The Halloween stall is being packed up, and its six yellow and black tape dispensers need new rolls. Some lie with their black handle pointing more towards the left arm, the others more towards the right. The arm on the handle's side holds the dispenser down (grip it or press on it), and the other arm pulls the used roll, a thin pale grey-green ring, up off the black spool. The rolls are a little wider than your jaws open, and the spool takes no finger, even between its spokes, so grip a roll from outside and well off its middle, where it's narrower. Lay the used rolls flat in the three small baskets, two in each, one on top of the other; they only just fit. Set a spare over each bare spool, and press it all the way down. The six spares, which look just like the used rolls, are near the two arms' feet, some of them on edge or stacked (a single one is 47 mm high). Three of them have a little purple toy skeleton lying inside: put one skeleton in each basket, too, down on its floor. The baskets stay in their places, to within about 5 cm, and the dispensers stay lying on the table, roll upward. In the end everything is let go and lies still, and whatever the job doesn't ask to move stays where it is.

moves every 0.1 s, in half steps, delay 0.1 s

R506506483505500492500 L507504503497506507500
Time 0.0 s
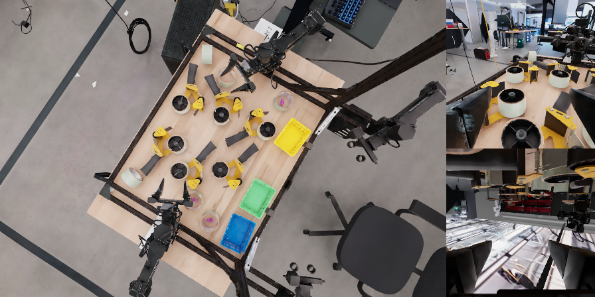C586 R503733337414510450550504414080 L448729235509508599600500490080

R511508463510498485500 L512508505491514512500
R523518428519498470500 L528518509482530525500
R532526397527496459500 L540526513475540536500
R539528382531494454493 L546530515472546540500
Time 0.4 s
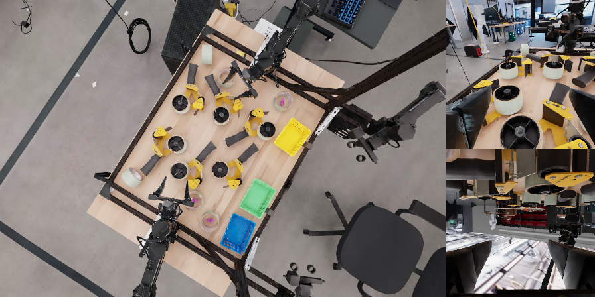C586 R506736327418528450553505415080 L451731236521518596597510477080

R540532379534494452493 L546532515471548541500
R541534378535494449493 L546532515469548542494
R541530378534494452500 L546530515469550542494
R541530378533492450500 L543532514471548541494
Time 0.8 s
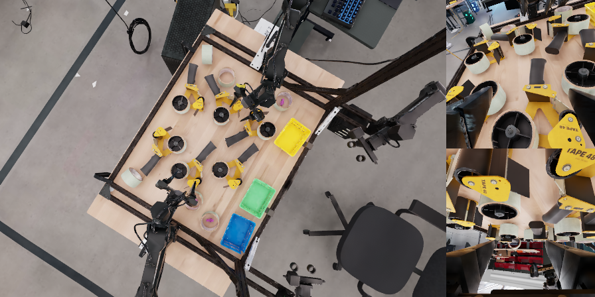C586 R514743303435565460558507419072 L460736240541546579578528444077

R544530378533492450500 L543532514471548541500
R542528382533494450500 L543532514470548543500
R541526385532494453500 L543530514469548542500
R535520402527494459500 L542530512471548541500
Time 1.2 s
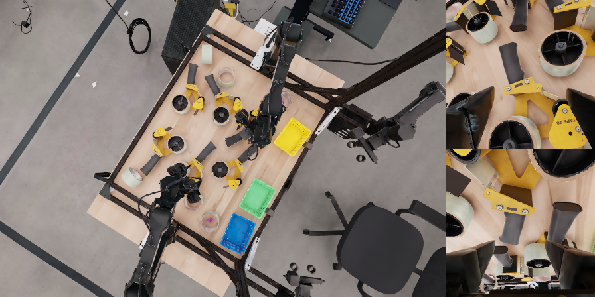C586 R523749279464590477563505423071 L469743243545573551545530416073

R531516419522494466500 L539532512471548541500
R521510448515496477500 L539530512471546541500
R513506467508498486500 L537528511471544541500
R505502485504500495500 L531522509475538533500
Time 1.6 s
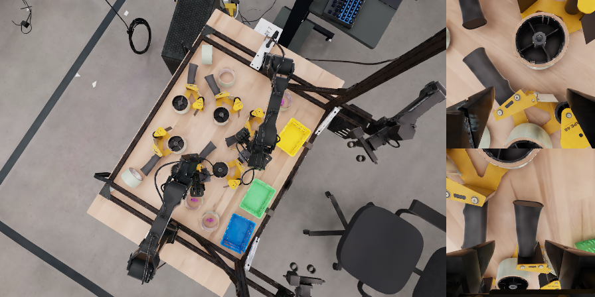C586 R528752265484598489566503425071 L477749246534592520508518402073

R501500495 L525520506481532527500
L515514505487520517500
L509510504491512512500
L503504501494506506500
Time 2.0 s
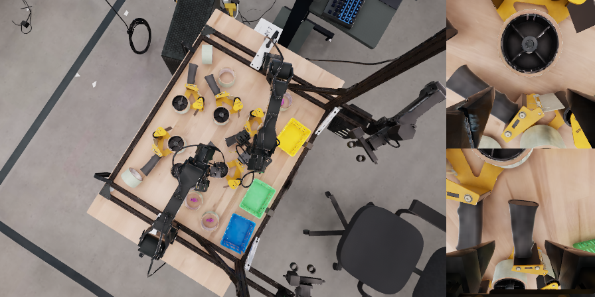C586 R528753264486599491566503425071 L482752248520598503486506401073

hold
hold
hold
hold
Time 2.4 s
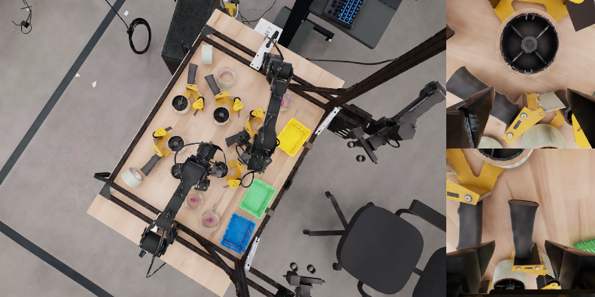C586 R528753264486599491566503425071 L482752248518598501484504401073

R501516497 L503518501500498500495
R501534497 L505534501500498500495
R497552495 L515548498500500500507
R496562493497500499500 L522552498500500500509
R497550495 L528542497500500500506
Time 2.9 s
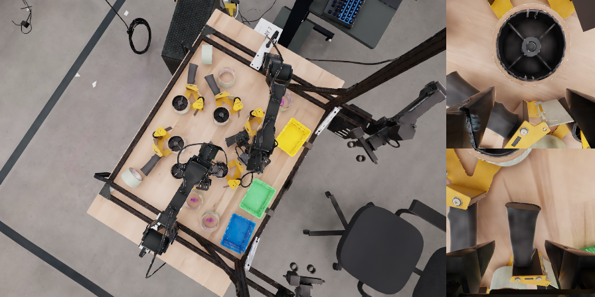C586 R528760263485598491566503425071 L484759248519598502484504401074

R496534498 L528528497
R498512497 L526514496
R499506498 L521508497
L513500499
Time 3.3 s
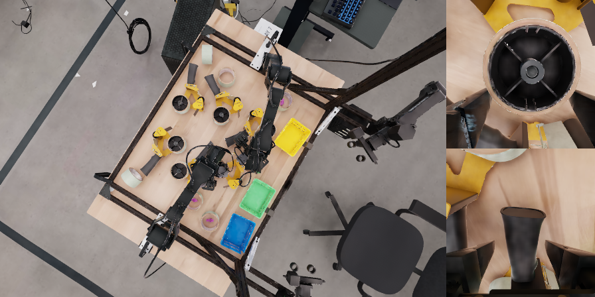C586 R527766263486598490566502425071 L489764247518598502485504401078

L506500499
R500500500500500500460 L503500501500500500460
R501500502500500500460 L502502499500500500460
R500500500500500500460 L502500499499500498460
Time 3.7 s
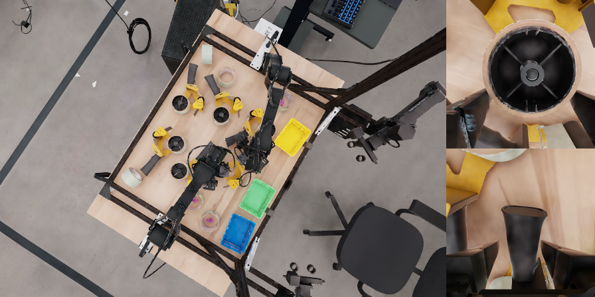C586 R528766263486598490566502425049 L490764247518598502485505401078

R500500500500500500462
R500500500500500500462
R498500501500500500462
hold
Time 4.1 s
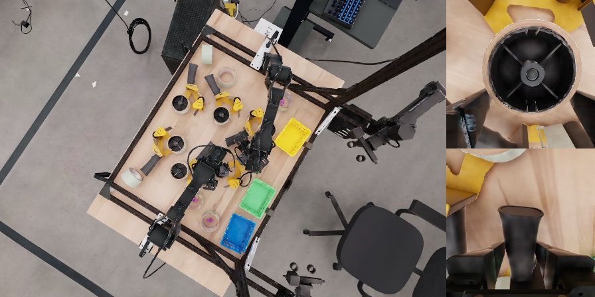C586 R528766263486598489566501425039 L490764247518598502485504401078

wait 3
L499484498
L499466498
L499442498
L498432497
L497426499
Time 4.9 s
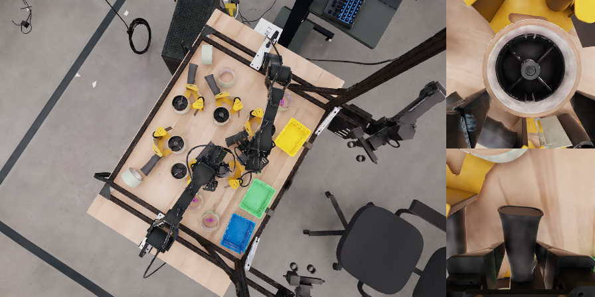C586 R528766263486598489567501425039 L490757246519598501485504401078

L496430498501502502490
R497498499500500500523 L504448479501506502490
R500498500500500500523 L509466460501510502490
R501480502500500500520 L520486423498516501490
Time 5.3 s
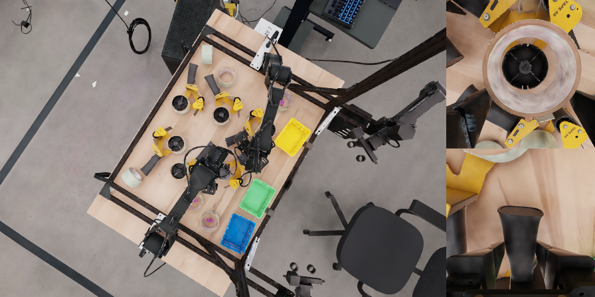C586 R527766263486598490566502425049 L491745244519598501482504402078

R504466502 L526496399498518501490
R514444520497484502505 L531502379499520503490
R521434536495468503505 L533502378499522503490
R530438559495448503508 L532500377498522501490
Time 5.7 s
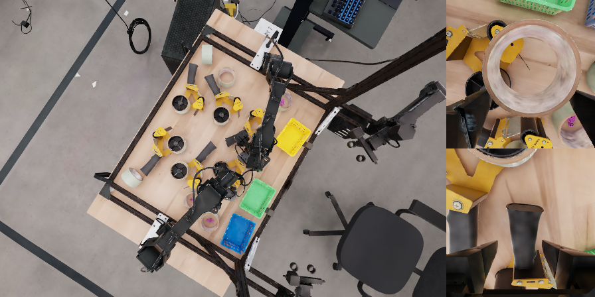C586 R528758265485598488570502429064 L497744223518598498469503405078

R539446570494436506505 L532500377498522501490
R539466574492432507500 L532506377498522501490
R538480573491432505500 L533510376498522501490
R538496573491434505500 L530514387498520501490
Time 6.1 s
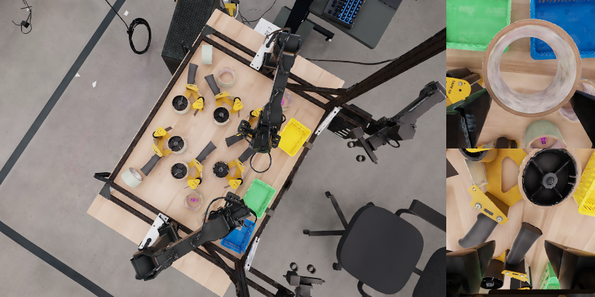C586 R535748279490597477594501465070 L505744198517598493454502411078

R539504574492432507500 L528518395499520503490
R538514573494434506500 L522524420499514503490
R537518571494436506500 L517526439500510500490
R532518558493448504500 L509544472
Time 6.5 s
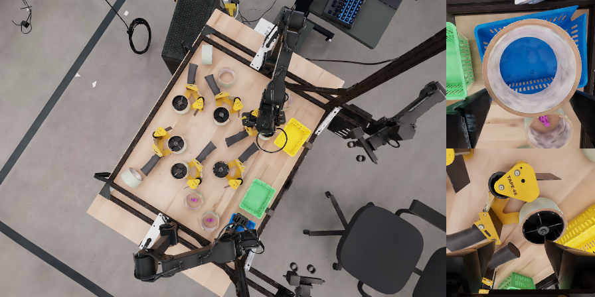C586 R542749293500595470600503510070 L510748179515598490443500418078

R527516545495458503500 L504558491
R517512529497472502500 L499566503
R511508519498482501500 L499564503
R505502509497492499500 L499548503
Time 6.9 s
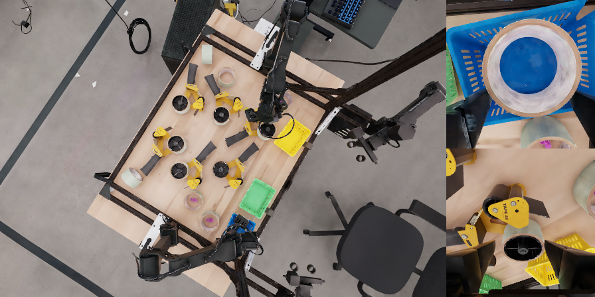C586 R547752302507594468594505535070 L511759176515598490442500418078

L499532503
L501512502
L499504503
hold
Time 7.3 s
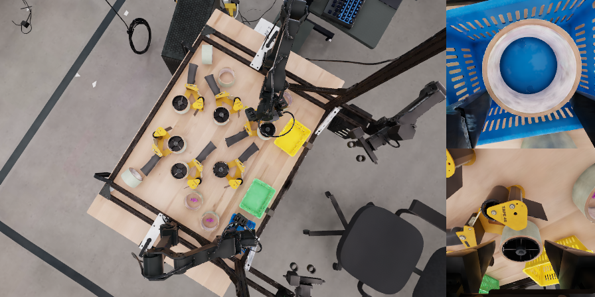C586 R547752302508594467593505537070 L511765176515598490442501419078

hold
hold
hold
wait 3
L498500501500500500514
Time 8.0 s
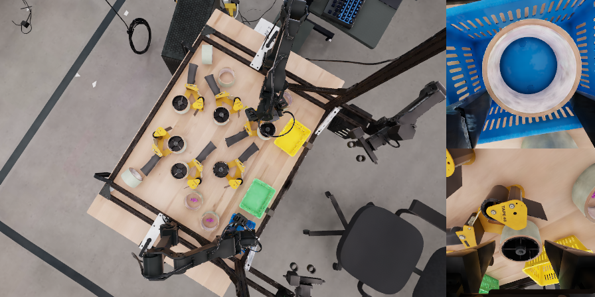C586 R547752302509594467593505537070 L511765176515598490442501418078

hold
L493492504
L487484510
L482458520
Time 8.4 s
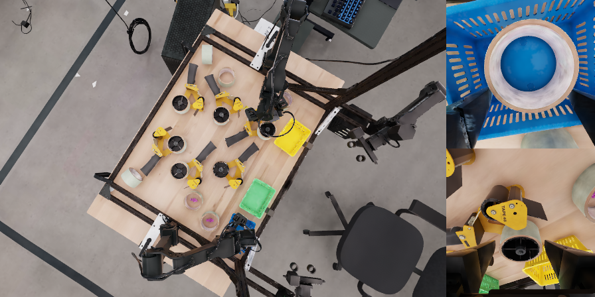C586 R547752302509594467593505537070 L510764177515598491443501418079

L483436526500498500500
L492444558500486496494
L499462589499474491494
L505472618501466486490
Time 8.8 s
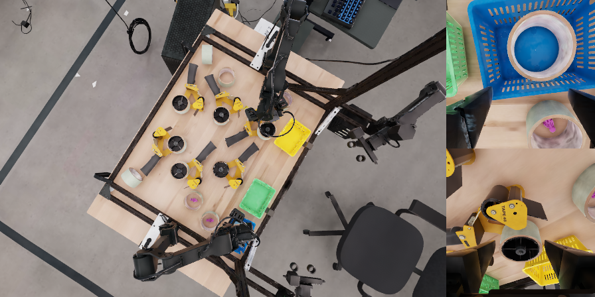C586 R547752302509594467593505537070 L508754186517598491448501415076

L505474627500464484493
L505478634500462484500
L505482634500462484500
L505490634498462485500
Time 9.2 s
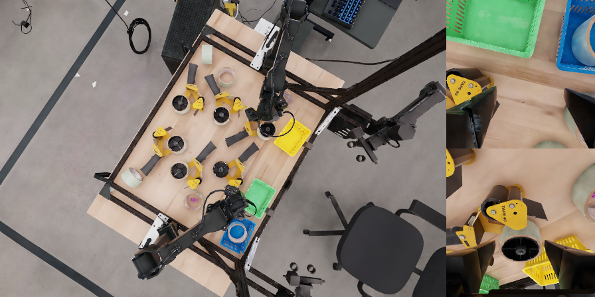C586 R547752302509594467593505537070 L508750211529596497472505404068

L506494636498462485500
L506494636500462484500
L506494636500462484500
L505500634499462482500
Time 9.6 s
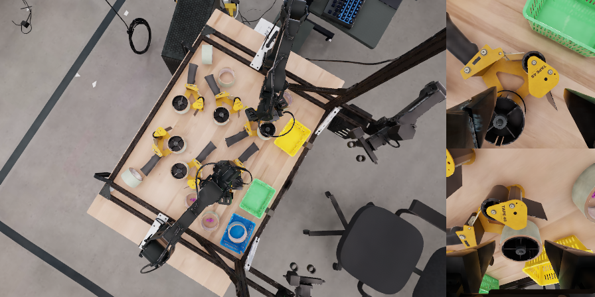C586 R547752302509594467593505537070 L508749238538592505499506400068

L506502636499462482500
L504508632500462484500
L505510630501462486500
L502512610499468487500
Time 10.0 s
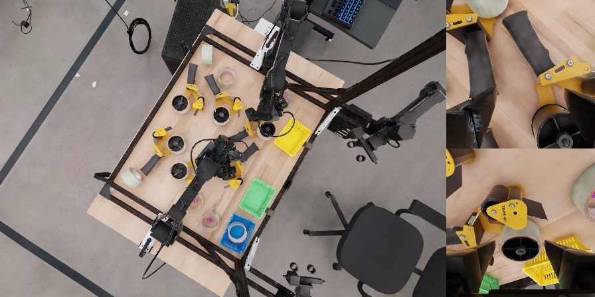C586 R547752302509594467593505537070 L509751264545588516526504404068

L503508591498474489500
L502504559500484493500
L502502538500490496500
L501502518
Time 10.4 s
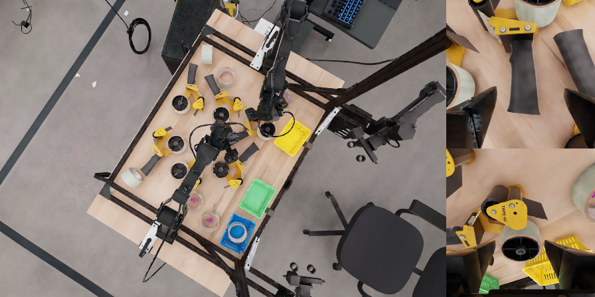C586 R547752302509594467593505537070 L509753279547585523542501409068

L500500507
hold
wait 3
R502516496501500502509 L504516502
R503530493501500502508 L507534503
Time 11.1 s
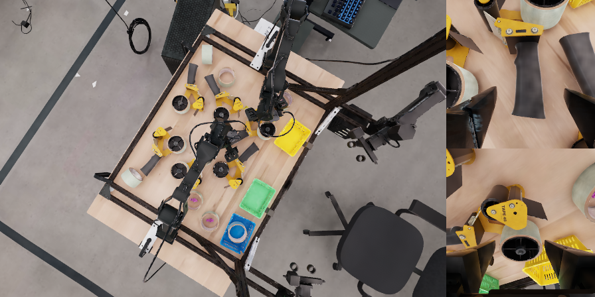C586 R547752302509594467593505537071 L509754281548585523543501410068

R506544487502500499505 L510554506
R507548480 L510562506500502500500
R508540474 L509550507
R509528472 L507532503
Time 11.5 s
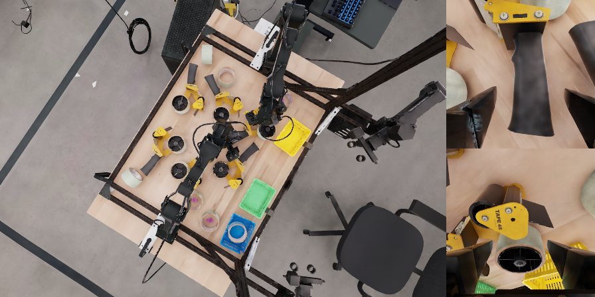C586 R549760299509594467593504537078 L511764282548585523542500409068

R508512474 L503516501
R507506480 L501504502
R506502490
R502500496
